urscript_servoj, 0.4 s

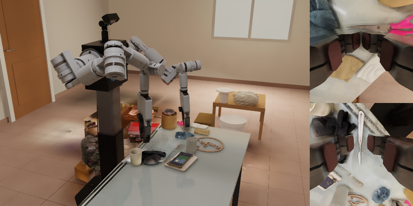R joints -150 -73 -34 105 -65 62 -147, 342 -204 80, -1 0 -100, -61 79 1, 41. L joints -140 -88 146 -78 144 -105 -81, 505 180 7, 9 3 -100, -40 92 0, 20. Camera 939 -1681 895, -32 88 -34, 94 34 0
servoj([-2.6148, -1.2729, -0.5955, 1.8320, -1.1322, 1.0830, -2.5733]) # right
rq_move(151) # right
servoj([-2.4373, -1.5414, 2.5532, -1.3653, 2.5047, -1.8327, -1.4129]) # left
rq_move(206) # left

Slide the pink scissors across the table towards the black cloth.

rq_move(152) # right
servoj([-2.4301, -1.5493, 2.5293, -1.3614, 2.5064, -1.8417, -1.3546]) # left
rq_move(205) # left
